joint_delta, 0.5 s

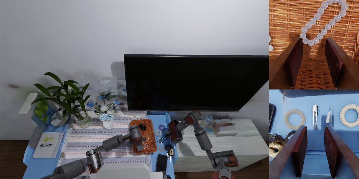R joints 139 -58 -115 -93 71 112 -52, 422 -293 103, 0 37 -93, 100 0 0, 19. L joints -121 -114 158 -77 -22 98 5, 401 -82 40, 3 -17 -98, -99 -16 0, 26. Camera -51 -37 1222, 67 -1 -75, -2 -100 -1

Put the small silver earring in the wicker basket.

R501498501501501499500499 L369526526487383616594498
